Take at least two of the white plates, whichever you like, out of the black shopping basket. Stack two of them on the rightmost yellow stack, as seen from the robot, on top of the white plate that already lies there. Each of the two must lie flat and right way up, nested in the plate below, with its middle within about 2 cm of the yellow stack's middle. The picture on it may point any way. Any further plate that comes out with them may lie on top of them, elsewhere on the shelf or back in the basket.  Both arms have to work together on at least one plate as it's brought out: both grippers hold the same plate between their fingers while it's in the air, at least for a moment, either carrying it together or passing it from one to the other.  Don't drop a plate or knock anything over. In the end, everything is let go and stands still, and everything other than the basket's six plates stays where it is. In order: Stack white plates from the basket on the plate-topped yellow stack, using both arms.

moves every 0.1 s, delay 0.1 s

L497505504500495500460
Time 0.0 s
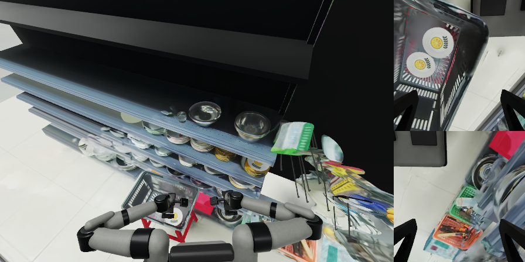C546 R541770351499600500494500600089e600683302 L457770347502600498501498400089e401684294

L493510508500490500460
L490518513501484500474
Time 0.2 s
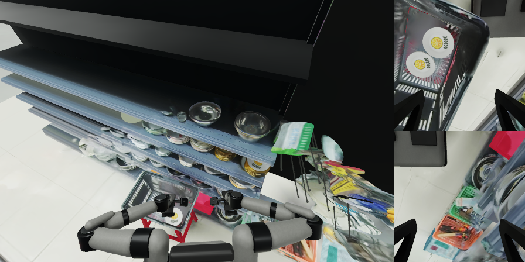C546 R541770351499600500494500600089e600683302 L456771348503600498505498400065e401685295

L488522515500481500495
L486526516500478499500e503522512
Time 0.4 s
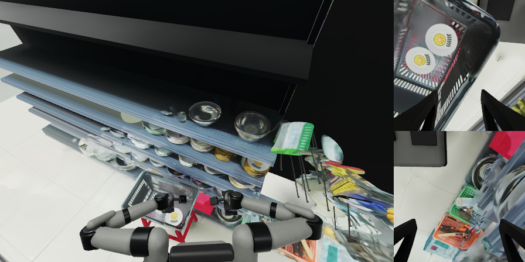C546 R541770351499600500494500600089e600683302 L454774352503600500517500401047e401688297

L486528517500477499500e504525511
L485527519501476500500
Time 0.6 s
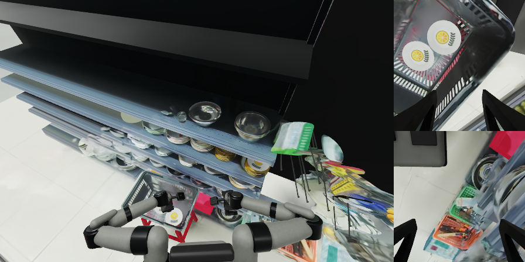C546 R541770351499600500494500600089e600683302 L451779355504600501532500405048e401693299

L486528518500476499500
L487531513499476499500
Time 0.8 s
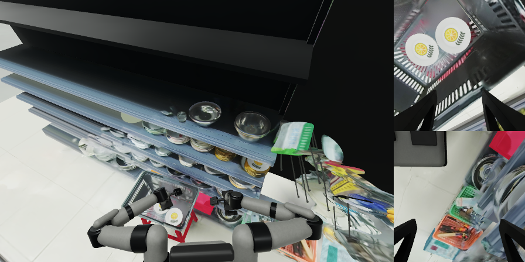C546 R541770351499600500494500600089e600683302 L448783361504600504547502412048e402700300

L486531514499476499500
L488532514499477499500e510539503
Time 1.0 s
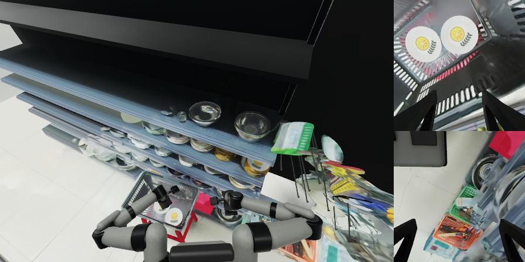C546 R541770351499600500494500600089e600683302 L444789365504600506562502422048e403708301

L488533513499477499500e513537503
L489537511499477499500
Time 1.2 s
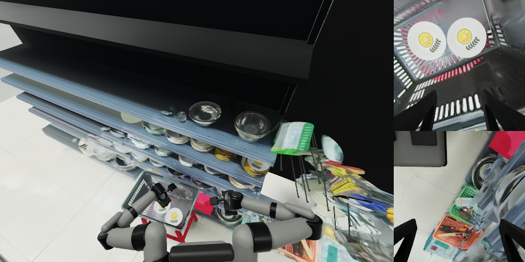C546 R541770351499600500494500600089e600683302 L441795368504600507574502433048e405716302

L490543510500476498500
L494555500498478498500
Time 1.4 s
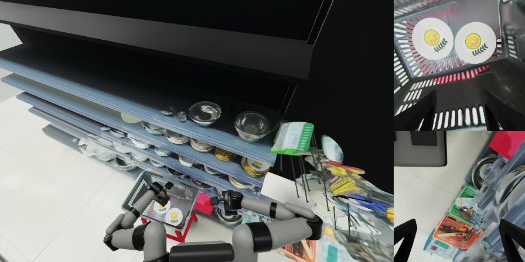C546 R541770351499600500494500600089e600683302 L437801373502599510584503446048e408724302

L498561495497480498500e526541495
L502561494499483498500e525533496
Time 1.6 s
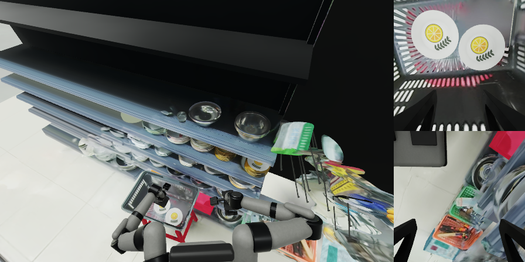C546 R541770351499600500494500600089e600683302 L435812373501600509592502460048e413734301

L502557495501485498500
L501556494501486498500
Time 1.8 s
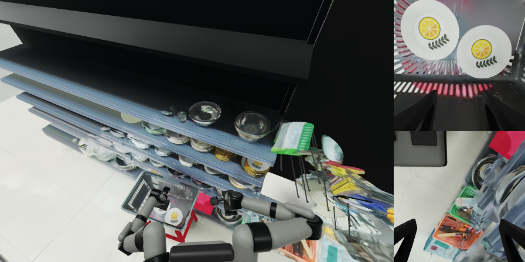C546 R541770351499600500494500600089e600683302 L435824372502600510596501471048e418740300

L500558492500487499500
L501552493500489499500
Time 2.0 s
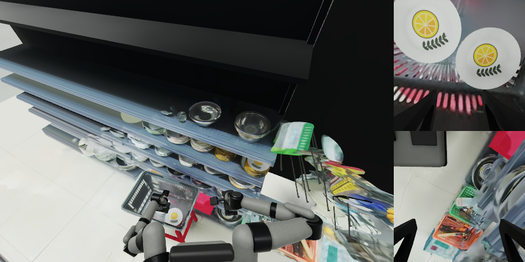C546 R541770351499600500494500600089e600683302 L434836371501599510598501481048e423745300

L504545494500490498500e530517505
L505533497500492498500e526513505
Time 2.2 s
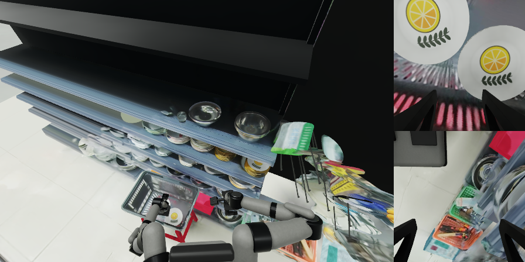C546 R541770351499600500494500600089e600683302 L432846369500599511599502488048e428748301

L507526497500494498500
L508514499500497498500
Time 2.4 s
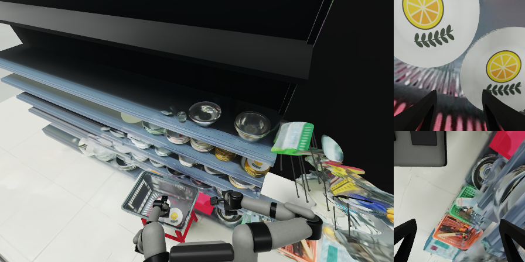C546 R541770351499600500494500600089e600683302 L432852368499599511600501494048e432750302

L504504501
L501499502
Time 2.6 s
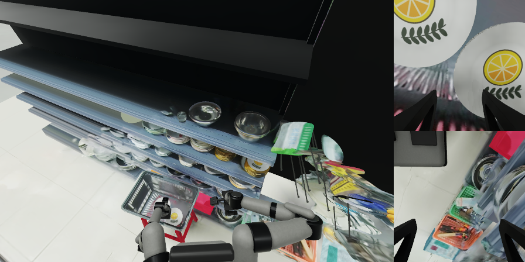C546 R541770351499600500494500600089e600683302 L433855367500599510600501496048e434751303

L502498503
L501499502
L501499502
L501499502
L501499502
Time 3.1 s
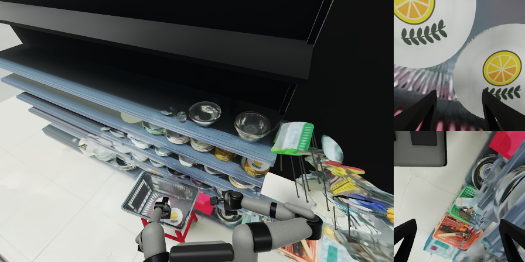C546 R541770351499600500494500600089e600683302 L434855367500599510600500496048e434751303

hold
hold
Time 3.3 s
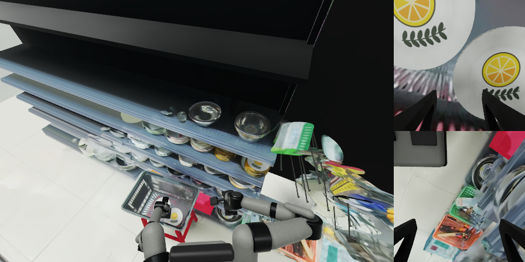C546 R541770351499600500494500600089e600683302 L434854368500599511600500496048e434751303

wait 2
L500502500
L501504500
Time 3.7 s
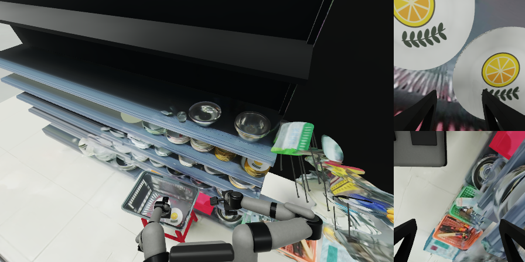C546 R541770351499600500494500600089e600683302 L434855368501599511600500496048e434751303

L501505500
L501505501
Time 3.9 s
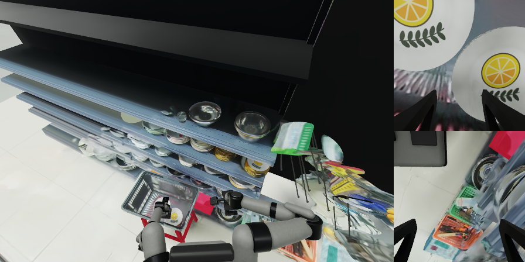C546 R541770351499600500494500600089e600683302 L434856368501599511600500496048e435751304

L500504501
L500504502
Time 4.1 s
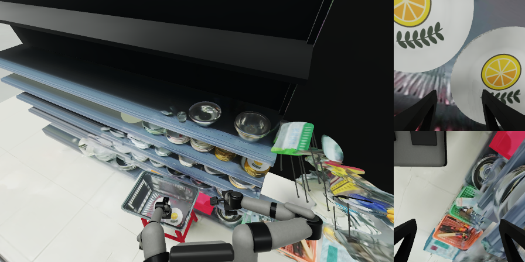C546 R541770351499600500494500600089e600683302 L434857368501599511600500496048e436751305

L500505501
L501504501
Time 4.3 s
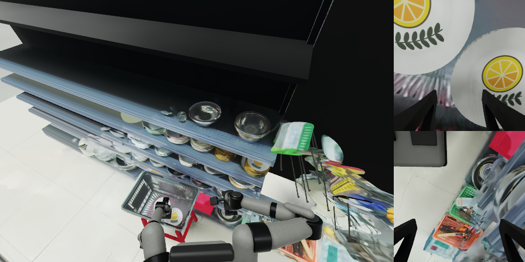C546 R541770351499600500494500600089e600683302 L434858368501599511600500496048e437750305

L502504501
L501504502
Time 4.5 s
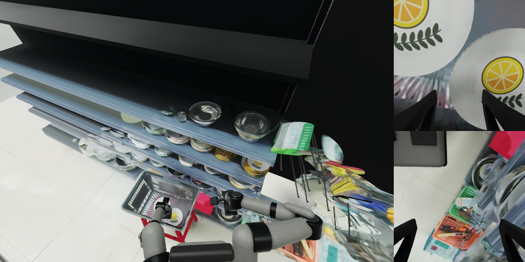C546 R541770351499600500494500600089e600683302 L435858368501599511600500496048e438750306

L501504501
L501504501
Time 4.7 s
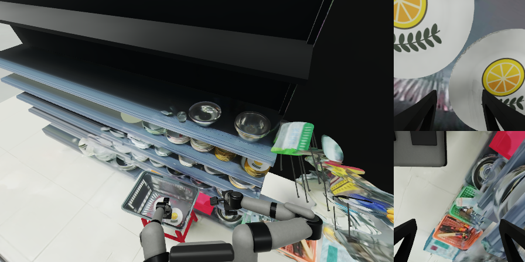C546 R541770351499600500494500600089e600683302 L435859368501599511600500496048e439750308

L500504501
L500505501
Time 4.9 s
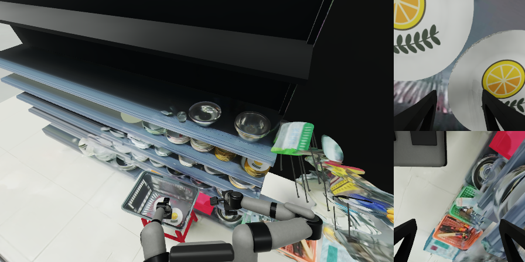C546 R541770351499600500494500600089e600683302 L435860369501599511600500496048e440749309

L501504501
L502503501
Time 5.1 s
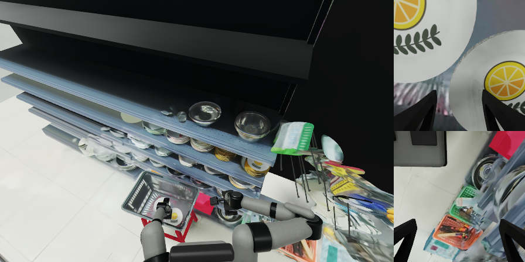C546 R541770351499600500494500600089e600683302 L435861369501599511600500496048e441749310

L501504501
L500504500
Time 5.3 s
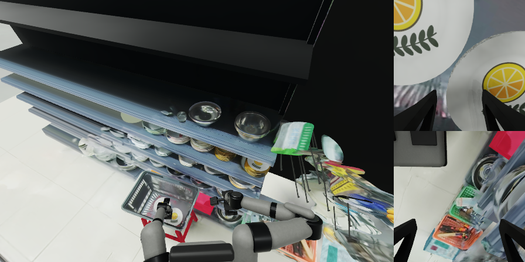C546 R541770351499600500494500600089e600683302 L435862369501599511600500496048e442749311

L501503501
L502503501
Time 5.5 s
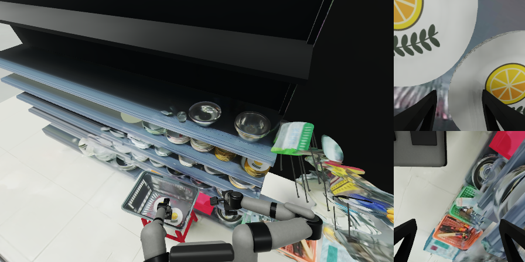C546 R541770351499600500494500600089e600683302 L435863369501599511600500496048e443748313

L501503499
L503503498
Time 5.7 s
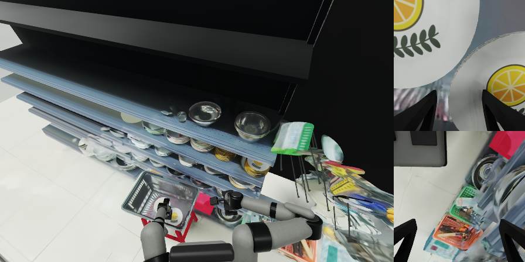C546 R541770351499600500494500600089e600683302 L435864369500599511600500496048e444747314

L501502497
L500504495
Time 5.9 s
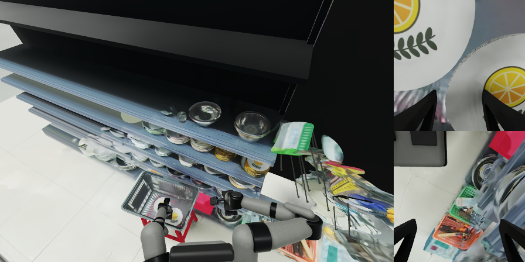C546 R541770351499600500494500600089e600683302 L435864369501599511600500496048e445747314

L499505494
L498504494
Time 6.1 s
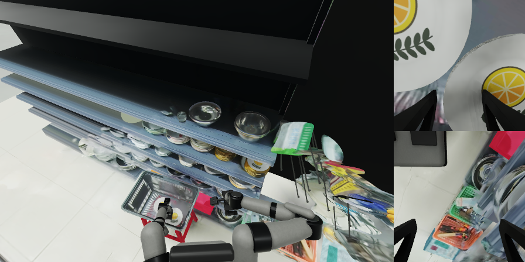C546 R541770351499600500494500600089e600683302 L435864369501599512600499496049e445747314

L500500500500500500500
hold
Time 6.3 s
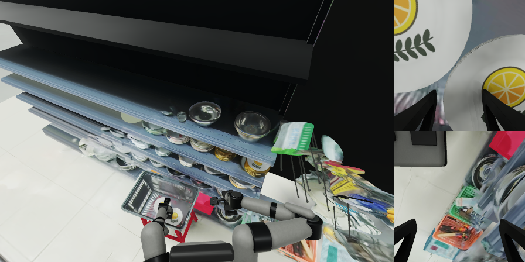C546 R541770351499600500494500600089e600683302 L436864370501599512600499496049e445747314

hold
L499501498
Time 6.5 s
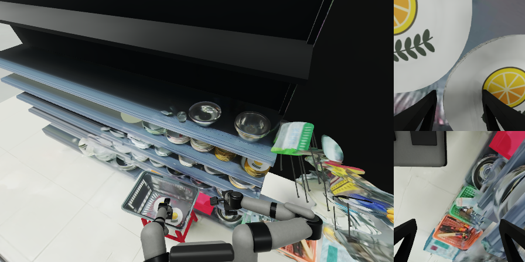C546 R541770351499600500494500600089e600683302 L436864370501599512600499496049e445747314

L499501498
L500501498
